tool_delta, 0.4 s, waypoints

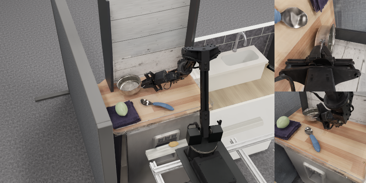R 28 935 977, -84 52 16, -51 -86 9, 5. Camera 978, 0 71 71, 100 0 0

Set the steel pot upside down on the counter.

R504513482495500500495
